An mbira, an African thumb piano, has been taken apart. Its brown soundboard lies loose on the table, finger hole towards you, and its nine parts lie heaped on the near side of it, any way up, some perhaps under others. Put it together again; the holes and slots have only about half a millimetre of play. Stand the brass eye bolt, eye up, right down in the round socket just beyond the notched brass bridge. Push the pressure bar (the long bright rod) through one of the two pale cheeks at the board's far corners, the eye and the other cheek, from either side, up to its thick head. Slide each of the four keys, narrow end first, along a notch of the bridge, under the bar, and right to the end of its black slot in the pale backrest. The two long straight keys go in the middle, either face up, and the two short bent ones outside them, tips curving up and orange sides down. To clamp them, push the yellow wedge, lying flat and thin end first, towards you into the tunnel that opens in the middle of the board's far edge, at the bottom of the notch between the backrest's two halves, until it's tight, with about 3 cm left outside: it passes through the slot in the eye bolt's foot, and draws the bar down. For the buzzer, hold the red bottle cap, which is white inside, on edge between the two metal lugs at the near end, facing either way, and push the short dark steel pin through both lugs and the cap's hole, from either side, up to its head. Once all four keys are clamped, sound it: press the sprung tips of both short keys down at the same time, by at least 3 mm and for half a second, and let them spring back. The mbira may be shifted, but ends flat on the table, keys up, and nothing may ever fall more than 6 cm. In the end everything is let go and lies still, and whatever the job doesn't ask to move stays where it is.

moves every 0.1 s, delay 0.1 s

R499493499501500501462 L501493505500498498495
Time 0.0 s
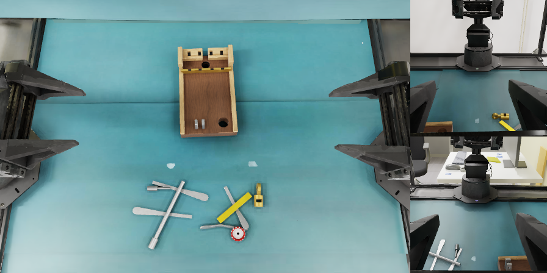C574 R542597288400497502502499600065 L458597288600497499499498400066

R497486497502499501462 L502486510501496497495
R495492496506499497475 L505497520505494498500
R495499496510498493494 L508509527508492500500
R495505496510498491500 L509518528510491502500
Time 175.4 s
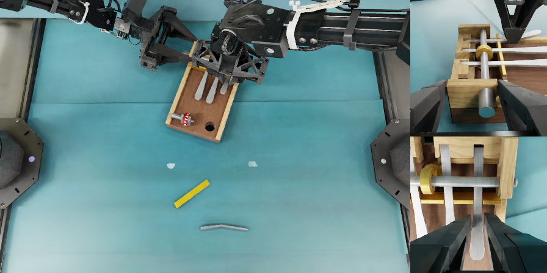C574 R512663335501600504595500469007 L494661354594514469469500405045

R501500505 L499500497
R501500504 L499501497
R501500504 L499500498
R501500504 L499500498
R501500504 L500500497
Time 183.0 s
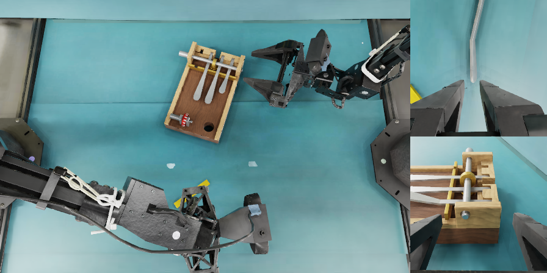C574 R524660343406514532532501595060 L499665253513599502512501401013

R496501501 L500504500500500500493
R493502502 L500506500500500500493
R491502503 L500508499
R493500503 L499509500
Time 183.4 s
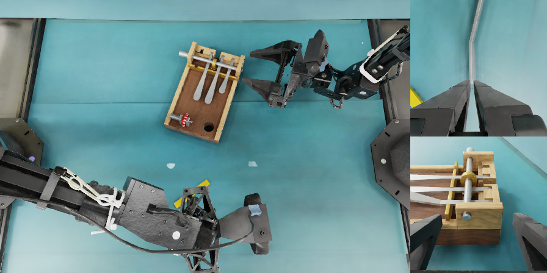C574 R523661343406514532532501595060 L500665252514599502512500401002

R493500503 L497511500500500502505
R492501505500499500500 L497512500501500502505
R491501504 L497514500501500502505
R491501505 L497514500501500501505
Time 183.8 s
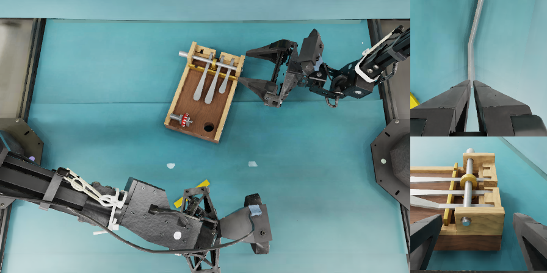C574 R521661344406514531532500595060 L500667252514599502512500401001

R494500504 L497511501500500501505
R496499502 L496509501
R497498501 L495509501
R497499501 L495509500
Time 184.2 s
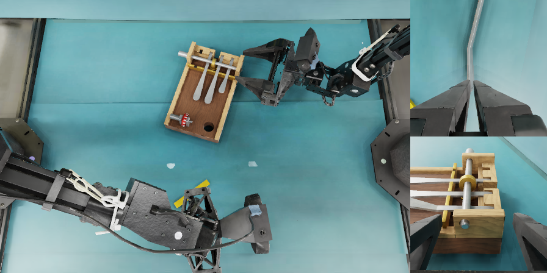C574 R520662345406514531531500595060 L500668252515599501513500401001

R498499501 L495509501
R498499501 L496506501
R498498501 L497503500
R498498500 L499502500
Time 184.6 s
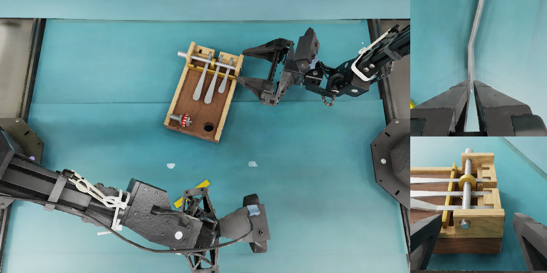C574 R520662345406514531531500595060 L499669252514599502513500401002

hold
hold
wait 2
L500502503
L500504505
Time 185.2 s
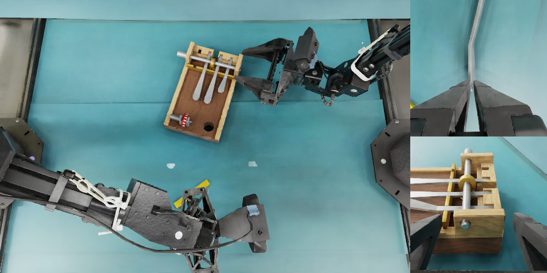C574 R519662345406514531532500595060 L499670252513599502513500401002

L500504505
L500504506
L499506508
R501500502 L499506508
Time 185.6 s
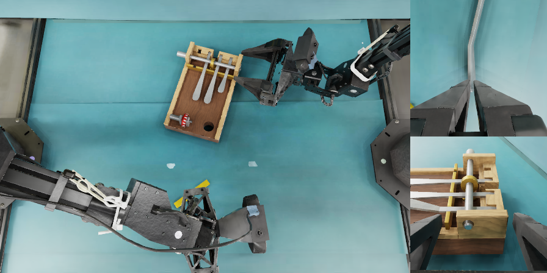C574 R519662345406514531531500595060 L499670253514599501511500401002

R502500502 L499507509
R501500502 L498507508
R501500502 L498506506
R501500502 L499502505
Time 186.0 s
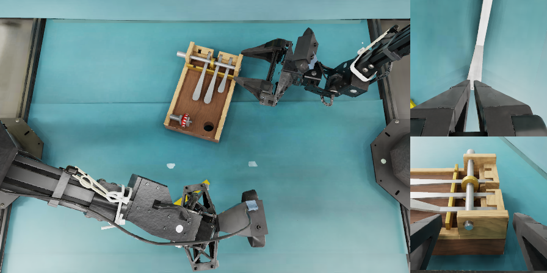C574 R519662345406514530531500595060 L499672255513599502512500401002

R501500502 L500501505
L500500503
L500500502
L499500501
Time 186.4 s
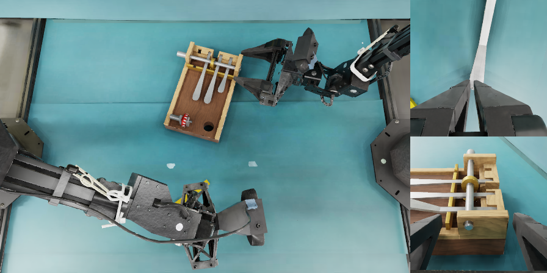C574 R519662345406514530531500595060 L499673255513599502512500401002

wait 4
L503489500500501499522
L505479500500502498522
L516468498500508493512
L528458495500513488500
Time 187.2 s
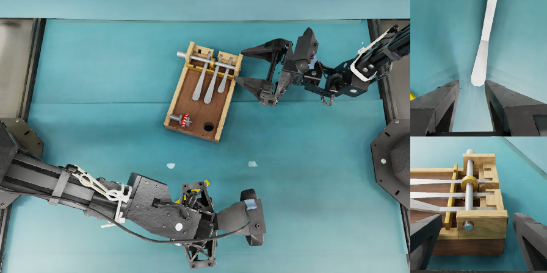C574 R519662345406514531531500595060 L498671255512599502510501400023

L528468495500513487500
L522482496499510489500
L516491498499506492500
L511495499499503495500
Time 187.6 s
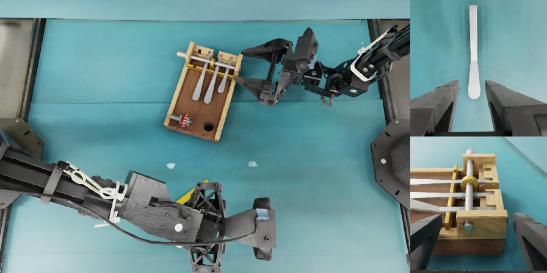C574 R519662345406514531531500595060 L505665254523597500495501400023

L506499500499501497500
L505502500
L503506501
L501507502
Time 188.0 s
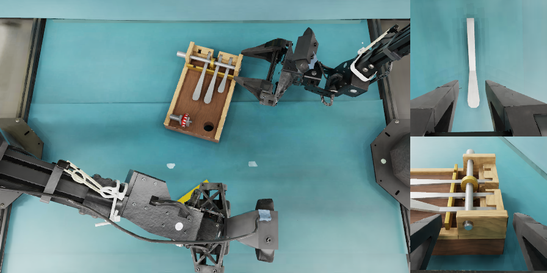C574 R519662345406514531531500595060 L507665253527596498494500400023

L501505501
L500503501
L501502501
L501502501
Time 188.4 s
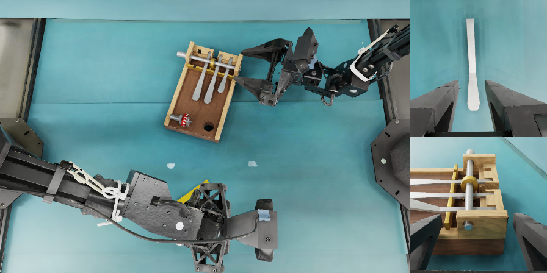C574 R519662345406514531531500595060 L507666254527596498494500400023

L500502501
hold
hold
R499500502500499500500 L499505501
R498499504500498500500 L498509501
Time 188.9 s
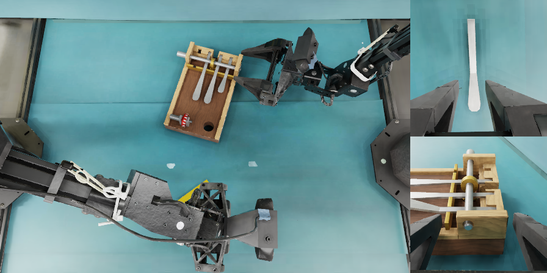C574 R519662345406514530531500595060 L507666254527596498494500400023

R498498504 L498512500
R499500502 L498512500
L499508500
R498500497 L499507500
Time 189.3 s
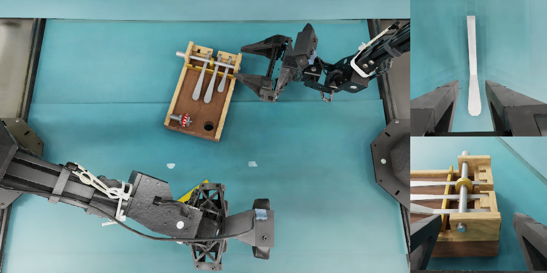C574 R519661347406514530530500595060 L507670254527596498494500400023

R499501496 L499507500
R499501496 L499509500
R499501496 L500506500
R499501498 L500506500
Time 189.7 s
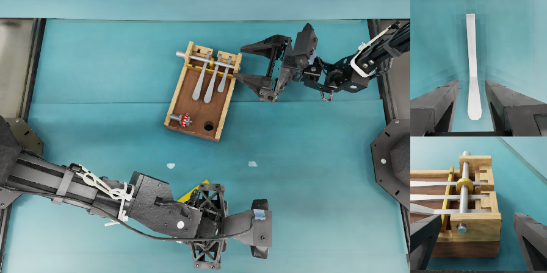C574 R518661347405514530530500595060 L507673254527596498493500400023

L500506499
L500504500
L499504500
L498504500
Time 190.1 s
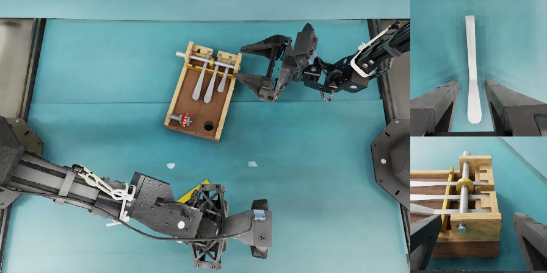C574 R518661347405514529530501595060 L507673254527596498493500400023

L498504500
L499503500
L499503500
L498504500
L498503500
L498503500
L498503500
R500500500500499500460 L498503500501500500477
R500500500500500500460 L498503500501500500477
R501500500500500500460 L497504498500500501490
R500499500500500501460 L497504498500500501494
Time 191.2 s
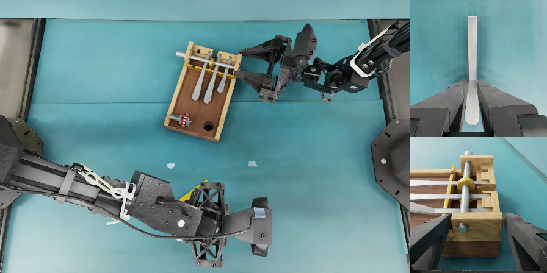C574 R518661346405514529529501596045 L507673255528596499494501400007

R500500500500500501460 L498503498500500501494
R500500500500500500460 L497504498500500501494
L498503498
L497504497
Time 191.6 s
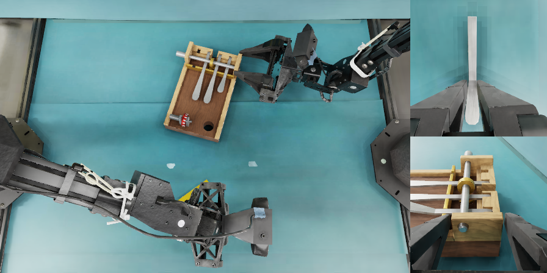C574 R518661346405514529529501596045 L507673255528596499494501400007

L498503498
L497504497
L498503498
L497504498
L497503497
L497504498
L497504497
L497504498
R499500502500498500490 L497492498
R497500503500495500490 L497480499
R495500505500492500490 L497466503499498501494
R494500506500491501490 L499453507499496499494
R493500506500491501490 L503450509498495498494
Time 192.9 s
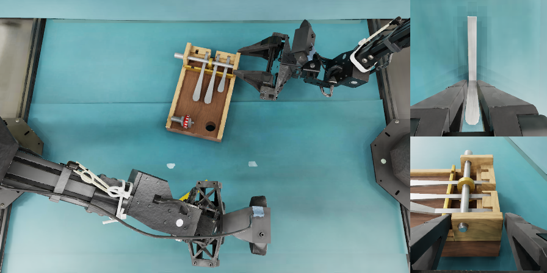C574 R517661347404514523523501597045 L505670256524597500495501400007

R492500508500490501490 L502456515497488498494
R491500508500488501490 L500461521497482499494
R490500509500487500490 L499467525497478499494
R490500508499487500490 L499472527497478499494
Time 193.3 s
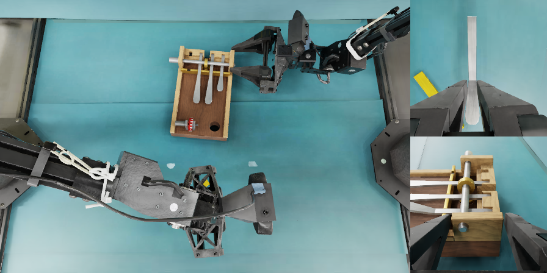C574 R514661349401514509509501600045 L503659262522598501511499401007

R489500509500487501490 L498477529497478499494
R489500508500487501490 L496481530497478500494
R489500508499486501490 L495485530497478500494
R488500507499486501490 L494488530497478500494
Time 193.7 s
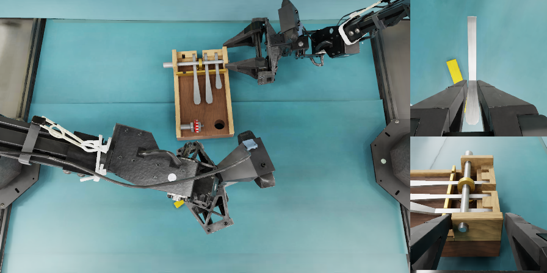C574 R510661351401514493493501600045 L502655272520598504539496408007

R488500506500487501490 L493491530497478501494
R488500505500487500490 L493491530497478501494
R489500504499488500490 L493492530497478501494
R490500504500489501490 L493491530497478501494
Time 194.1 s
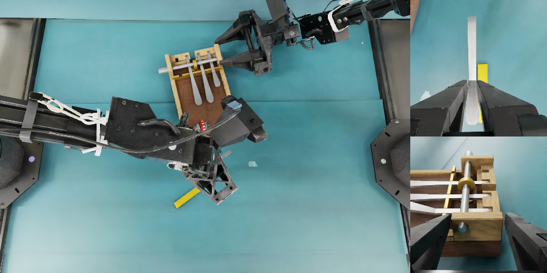C574 R506661353404513476476501597045 L500654283516599506563495422007

R494500502499493501490 L492491530497478501494
R497500501499497501490 L492492531497477501494
L492493530497477501494
L492493531498478501494
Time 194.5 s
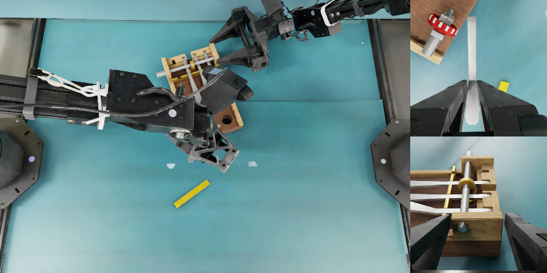C574 R505661353406513469469502595045 L497654294511599506582494443007

L493492530498478501494
L493492529497478501494
L494492530497478501494
L495492530497478501494
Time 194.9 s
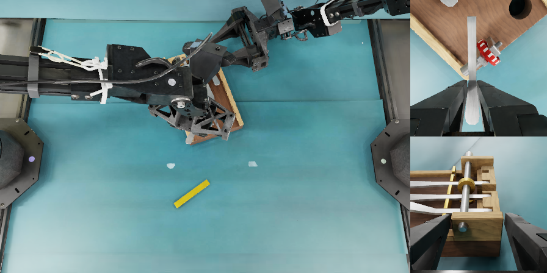C574 R504662353406513469469502595045 L493654304506600505595496468007

L496493530497477501494
L496494529498477501494
L496496528497478502494
L496497527497478502494
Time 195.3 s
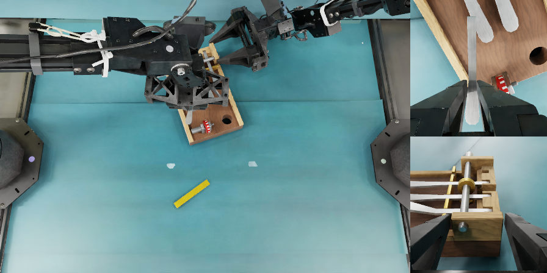C574 R504662353406512469469502595045 L491653315503600503600497496007

L497500525497478502494
L498501521498479502494
L499501514498486501494
L501503508499489500494
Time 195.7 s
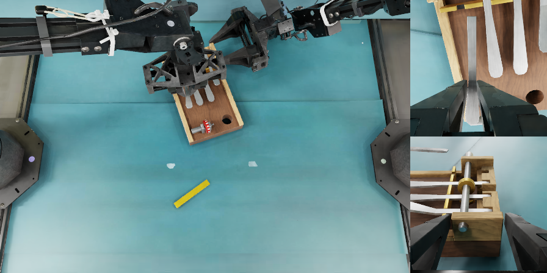C574 R504662353406512469469502595045 L489654323499600500597500522007

L502505506499489500494
L502506505499490501494
L501506503499494501494
L502504502
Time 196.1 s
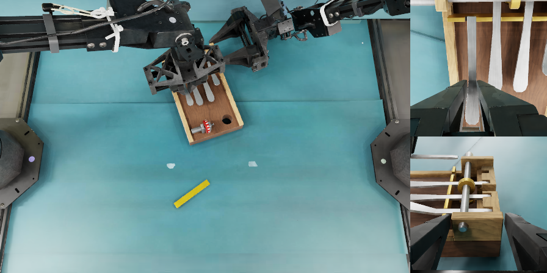C574 R504662353406512469469502595045 L488657325498600499594502534007

L503505502
L502505501
L501505501
L500504500
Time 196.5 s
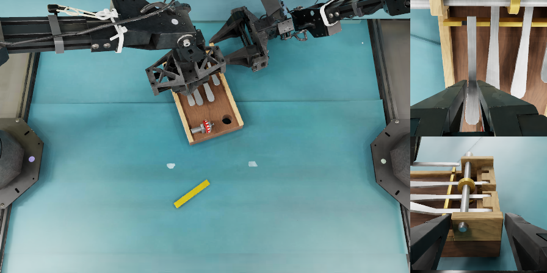C574 R504662353406512469469502595045 L489659326499600499594502535007

L499502500
hold
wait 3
L496501498
L494501497500500499494
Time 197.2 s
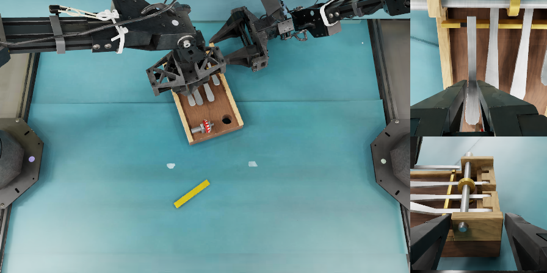C574 R504661353406512469469502595045 L489660326498600499593502535007

L495500498
L499497499
L501496500
L501498500501501499494
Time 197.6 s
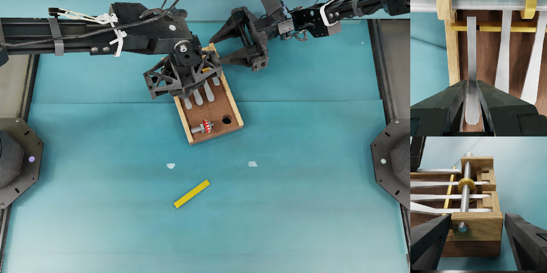C574 R504661353406512469469502595045 L487662325498600498593503536007

L500499500
hold
hold
L500498499
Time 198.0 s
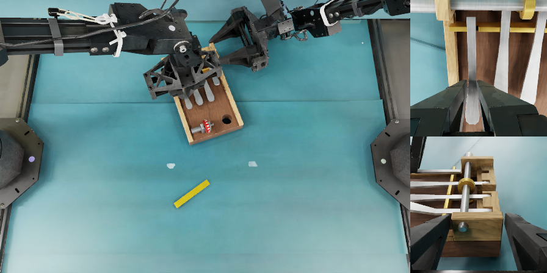C574 R504661353406512469469502595045 L487662325498600498593502536007

L500498500
hold
L500498499
L501498499
L501498499
L501498499
L501498500
L501498500
L501498500
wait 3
L501501500499501500494
L502502500498501500494
L502502500
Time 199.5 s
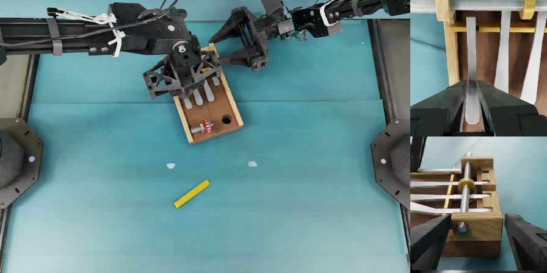C574 R504661353406512469469502595045 L487662325499600498594502535007

L502502500
L502502502
L502502502
L502502501
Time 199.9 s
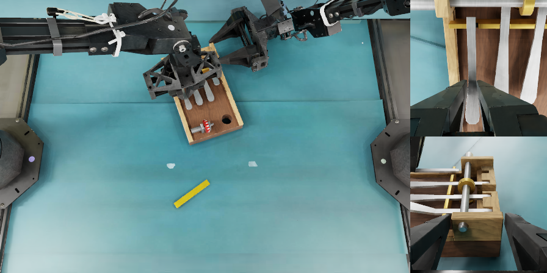C574 R504661353406512469469502595045 L487662325499600498594502534007

L500504501
L500503502
L500502501
hold
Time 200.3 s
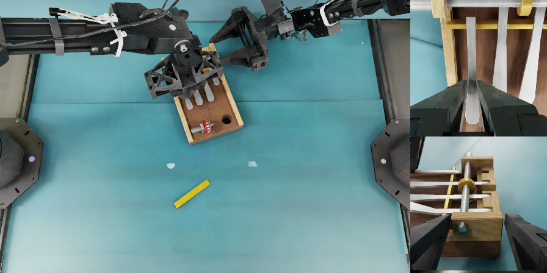C574 R504661353406512469469502595045 L488662325499600497594502534007

hold
hold
L499501501
L499502500
L500502501
L499502500
L499502500
L499502500
L499502500
L499502500
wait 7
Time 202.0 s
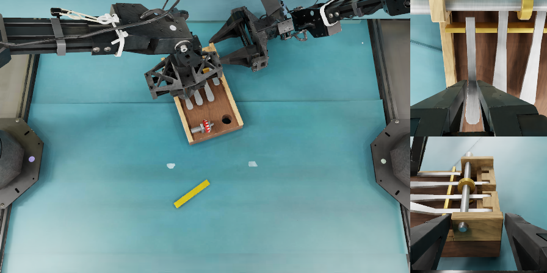C574 R504661353406512469469502595045 L488663325499600497594502534007

hold
R500500500 L498499503
R499500498 L498499505
L497499508
R499500498 L497499508
R499500498 L497498508
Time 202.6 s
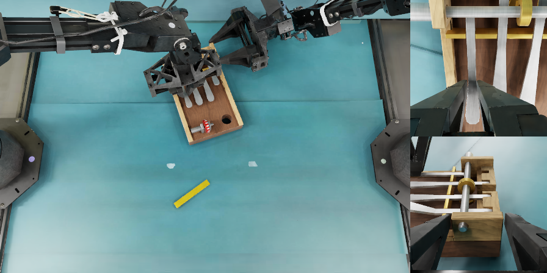C574 R504661354406512469469502595045 L487663327499600497594502534007

R499500498 L498499508
R499500497 L499498505
R499500497 L498499506
R500500498 L499499507
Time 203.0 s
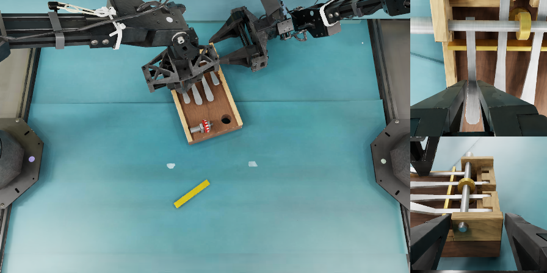C574 R504661354406512469469502595045 L486663329499600497594502534007

R500500497 L499499506
R500500497 L499499506
R500500497 L499499507
L499499506500500499494
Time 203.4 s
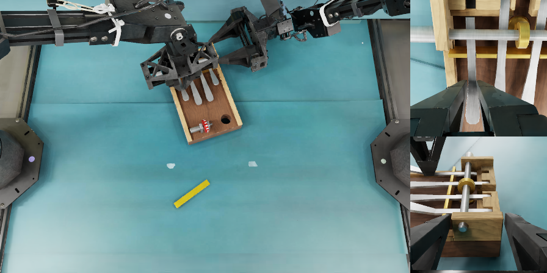C574 R504661354406512469469502595045 L485663331498600497594502534007

L499499507
L499499508
L499499506
L499499507501500499494
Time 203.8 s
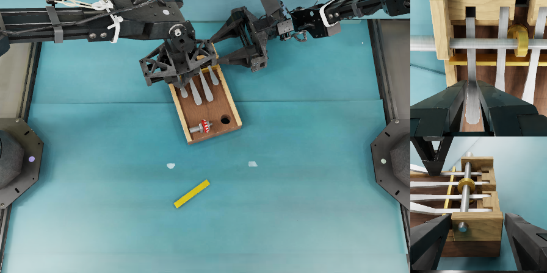C574 R504661354405512470470502595045 L485663332499600497594502533007

L498499510502501499494
L498499510
L497499511
L497498512501498499494
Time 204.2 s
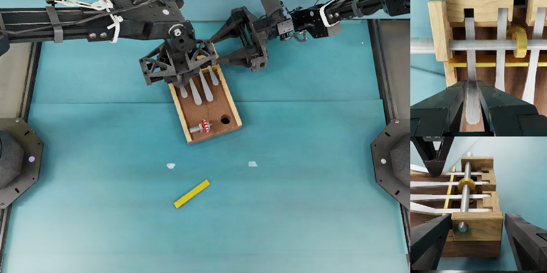C574 R504662354405512470470502595045 L485663333499600497595502532007

R499500498500499499490 L496498514501496500494
R498500496 L495498516501494500494
R497499496500498500490 L495499514501495500494
R497500494 L494499516501494500494
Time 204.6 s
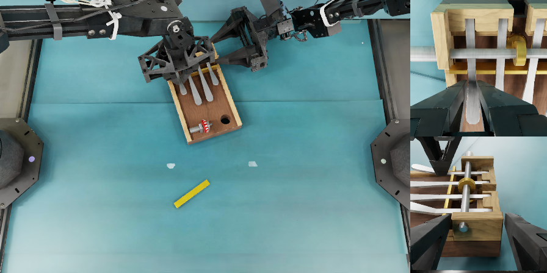C574 R504662354406513470470502595045 L484663334499600497594502533007

R496500492 L493498518501494500494
R496500492 L493499518501494500494
R496500493 L494498518501495500494
R496500493 L493498517501496500494
R497500495 L494499515501497500494
R498500496 L497498512
R499500497 L497498510501498500494
R500499499500499500490 L498499507501499500494
R501500500 L499499505
R500500500 L500498506
L500498506
L499499505
L499499505
L500498506
L499499505
L499499505
L499499505
L499499503
L499499501
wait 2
L499499501500500500514
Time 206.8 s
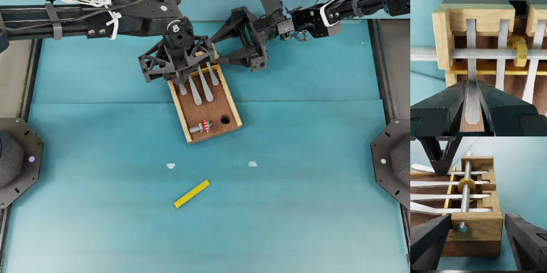C574 R504662354406513470470502595045 L484663335499600497594502534007

L499499501500500500512
L499499501500500500508
L502499498
L501499497
